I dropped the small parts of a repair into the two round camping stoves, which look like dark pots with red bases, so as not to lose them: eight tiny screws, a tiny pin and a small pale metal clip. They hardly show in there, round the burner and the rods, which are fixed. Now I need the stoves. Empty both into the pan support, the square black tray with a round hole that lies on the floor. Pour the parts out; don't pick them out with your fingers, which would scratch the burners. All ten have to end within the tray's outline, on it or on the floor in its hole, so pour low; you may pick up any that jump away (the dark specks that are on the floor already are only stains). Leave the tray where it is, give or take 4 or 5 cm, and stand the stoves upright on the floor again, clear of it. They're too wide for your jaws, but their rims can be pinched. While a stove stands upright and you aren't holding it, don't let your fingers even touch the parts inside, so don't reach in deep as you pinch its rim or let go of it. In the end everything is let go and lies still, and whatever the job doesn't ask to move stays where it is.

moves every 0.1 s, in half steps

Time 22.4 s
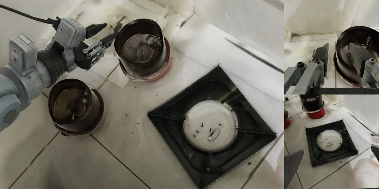C571 R526651263475565572594500533102e541559129 L459673343554553566577501436033e368609221

L516506510
L513506508
L513504508
L513504508
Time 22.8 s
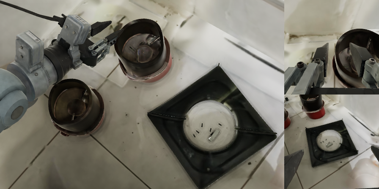C571 R526651263475565572594500533102e541559129 L461674345554552566577500437033e370610223

L513504506
L508502504
L504502501
hold
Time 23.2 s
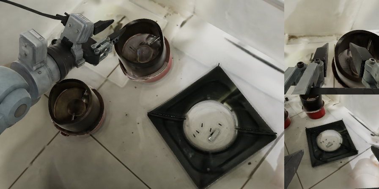C571 R526651263475565572594500533102e541559129 L462675345554552566577500437033e371610224

hold
hold
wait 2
L511516513500504500500
L516528522
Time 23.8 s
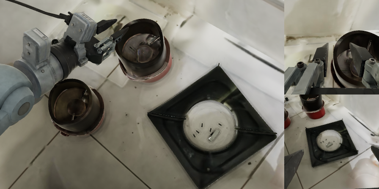C571 R526651263475565572594500533102e541559129 L464677347555552565576500435033e373611226

L511528522498504501500
L508528510
L505526509
L506526504
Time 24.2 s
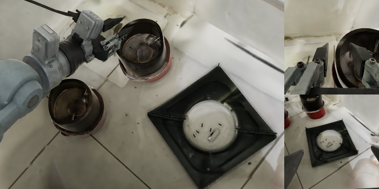C571 R526651263475565572594500533102e541559129 L466682350556553564575500434033e375612230

L503520503
L501516502
L502516499e494498513
L502516499e494498513
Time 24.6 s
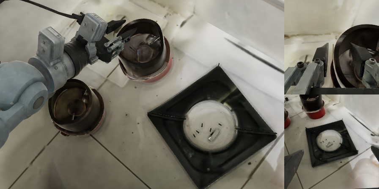C571 R526651263475565572594500533102e541559129 L467684350556553564575499434033e376612232

L498516501
L496514501
L498508501
hold
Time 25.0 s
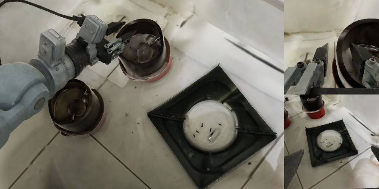C571 R526651263475565572594500533102e541559129 L466687350556553564575500434033e376612233

hold
hold
L501500497500502500467
L501500497500502500467
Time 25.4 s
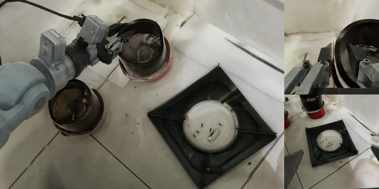C571 R526651263475565572594500533102e541559129 L467687350557553563575499434017e376612233

L498500501500500500477
L496502501501500502490
L496502501501500502490
L496502501500500500490
L498484501
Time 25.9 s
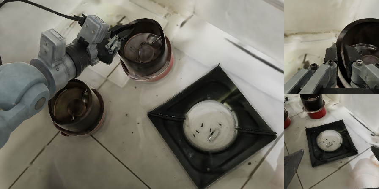C571 R526651263475565572594500533102e541559129 L466687350556553563575500434011e376612233

L498466501
L501440502
L504422505503500497491
L509438508505500496491
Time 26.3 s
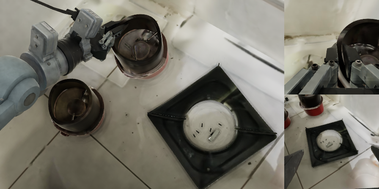C571 R526651263475565572594500533102e541559129 L465679349556554563575500434009e373611231

L511466507503500497491
L507488502
L508488504
L508486504
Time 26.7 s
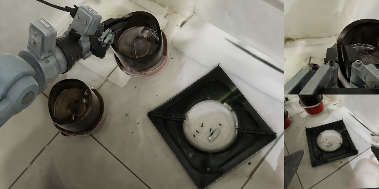C571 R526651263475565572594500533102e541559129 L465677349555554563575500434009e372610231

L508486504
L506488504
L503494503
L503496501
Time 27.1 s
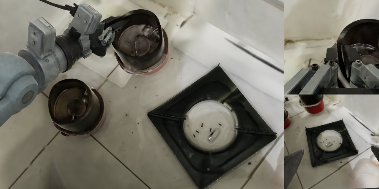C571 R526651263475565572594500533102e541559129 L466676350556553563575500434009e372610231

L503496501
hold
hold
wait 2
L505488503512510504491
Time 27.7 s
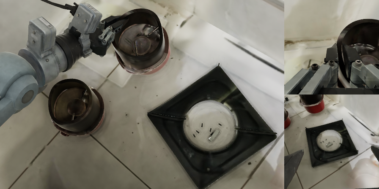C571 R526651263475565572594500533102e541559129 L466675350557552564574501433009e372610231

L511474503525520511491
L516472497530522513491
L524472490530522513491
L532476483530522513491
